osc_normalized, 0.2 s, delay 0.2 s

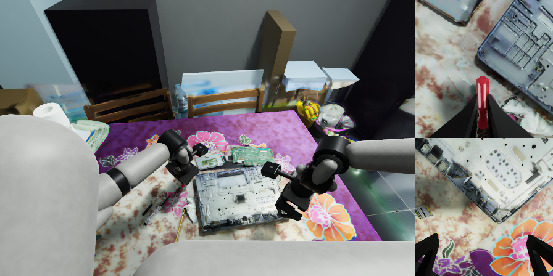R 349 -177 129, 7 8 -99, 81 -59 0, 89. L 473 131 58, 15 -14 -98, -68 -73 0, 10. Base. Camera 66 58 695, 69 0 -72, 0 -100 0

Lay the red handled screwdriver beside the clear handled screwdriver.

[-0.053, -0.011, -0.033, -0.007, 0.025, 0.149, -0.98, -0.140, 0.123, -0.030, -0.003, 0.001, 0.062, 1.00, 0.000, 0.000, -0.002]
